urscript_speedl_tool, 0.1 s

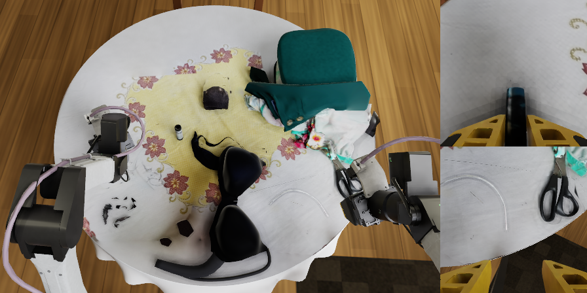R 308 751 239, -16 92 37, 92 0 39, 39. L -308 888 480, -37 63 69, 88 0 48, 15. Camera 904, 1 90 45, 100 -1 0

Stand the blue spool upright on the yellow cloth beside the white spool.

speedl(in_tool([0.000, 0.000, 0.000, 0.00, 0.00, 0.00]), a=5) # right
rq_move(150) # right
speedl(in_tool([0.000, 0.000, 0.000, 0.00, 0.00, 0.00]), a=5) # left
rq_move(234) # left
